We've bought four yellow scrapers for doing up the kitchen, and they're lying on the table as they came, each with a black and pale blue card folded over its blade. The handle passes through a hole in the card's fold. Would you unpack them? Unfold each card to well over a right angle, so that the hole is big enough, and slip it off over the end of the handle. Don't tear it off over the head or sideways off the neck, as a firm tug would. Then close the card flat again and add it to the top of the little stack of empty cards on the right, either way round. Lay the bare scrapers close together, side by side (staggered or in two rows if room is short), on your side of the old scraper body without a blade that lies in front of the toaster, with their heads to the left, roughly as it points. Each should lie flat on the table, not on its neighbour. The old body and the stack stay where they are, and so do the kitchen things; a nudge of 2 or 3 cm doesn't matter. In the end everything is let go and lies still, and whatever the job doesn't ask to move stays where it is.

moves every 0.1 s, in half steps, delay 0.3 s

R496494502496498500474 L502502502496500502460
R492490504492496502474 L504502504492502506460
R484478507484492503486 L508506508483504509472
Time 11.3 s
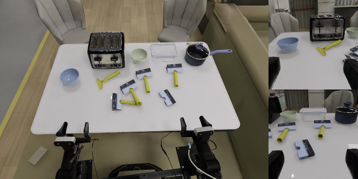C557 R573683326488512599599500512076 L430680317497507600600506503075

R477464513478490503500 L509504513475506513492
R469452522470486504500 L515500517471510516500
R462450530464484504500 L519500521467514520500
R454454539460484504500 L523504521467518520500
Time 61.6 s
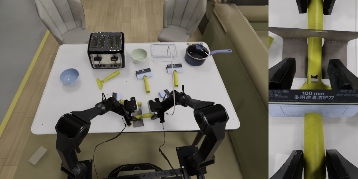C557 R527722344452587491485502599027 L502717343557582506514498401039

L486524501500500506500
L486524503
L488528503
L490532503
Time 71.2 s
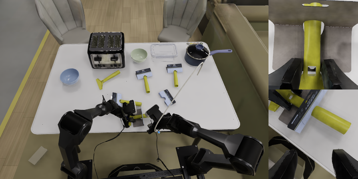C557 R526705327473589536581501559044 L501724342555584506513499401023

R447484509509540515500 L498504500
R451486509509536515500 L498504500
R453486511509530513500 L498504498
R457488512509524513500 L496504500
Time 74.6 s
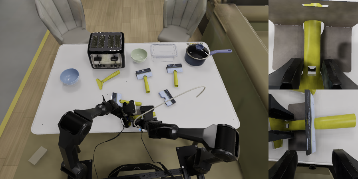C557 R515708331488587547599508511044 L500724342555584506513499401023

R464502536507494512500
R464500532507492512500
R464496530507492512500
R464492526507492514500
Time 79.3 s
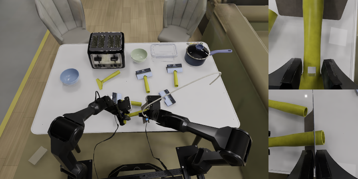C557 R526696340484586549599511511001 L490716341550586503515495401023

R544538503500496498500 L467434548509488490490
R540544500501496486500 L459430558509484490490
R528534502501496484500 L469432554509486490490
R520528503501498476500 L465440554509484490490
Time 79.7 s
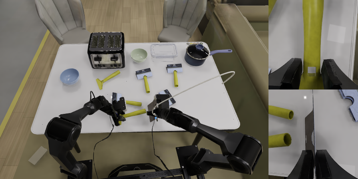C557 R535699341484585549599512511001 L483716342549587503518494402023

R514528501502500470500 L459450558507482490490
R512526499500500468500 L457454558507482490490
R510522501502500466500 L452456563506482492490
R510520501502500464500 L452458563506482492490
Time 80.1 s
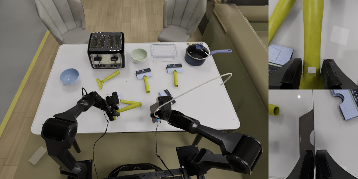C557 R539703341493586550599501513001 L474713349549587508528494404023

R514520501504502464500 L454458561508482492490
R514518501504502462500 L452458563508482492490
R516516503506504460500 L450456565508482492490
R516514503506504460500 L450454565510482493490
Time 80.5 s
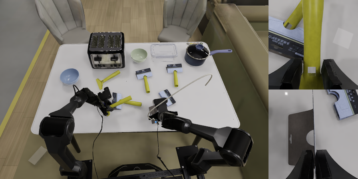C557 R539706341505585552598486514001 L463713357548587513538493408023

R516512503506504458500 L448452565510480493490
R518512503507504456500 L448452567510480493490
R520508503506506460500 L458452560510484495490
R522506503508506460500 L458450560512484495490
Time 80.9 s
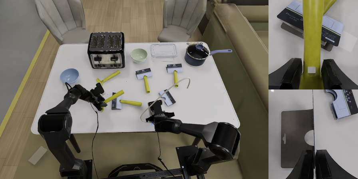C557 R538710341519582553594470514001 L452713364546587519548493413023

R522504503511506457500 L456448560512484495490
R522502503511506457500 L459446558514486495490
R524500503510506459500 L465446554514488495490
R524494503510506465500 L484454541514494495490
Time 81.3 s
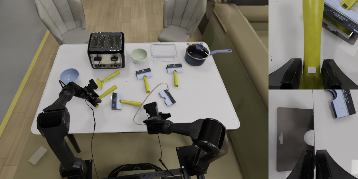C557 R538714341531578555588455514001 L442714371544587523557493418023

R526490504510506469500 L498458532514496495490
R526474504507504482500 L509456525514500495490
R528464506504504492500 L513450525516500497490
R528446508504502504500 L512448527516500497490
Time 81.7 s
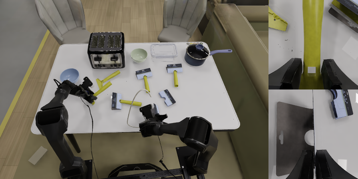C557 R537716341540572556582444513001 L436715375543587525561493421023

R529436510501502514500 L515448525516498495490
R533430526499494512500 L515446525514498495490
R534432544500486508500 L515446525514500495490
R532452536500488498500 L515446525514500495490
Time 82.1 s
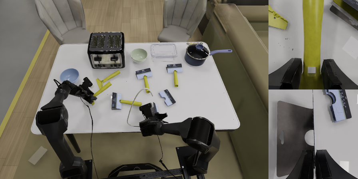C557 R535711342533575557586452514001 L436715375542587526561494421023

R531474548503484482500 L515446525514500495490
R531490560508480472500 L515446525514500495490
R527492556507484474500 L515444525514500495490
R525492556508482472500 L513450521514500497490
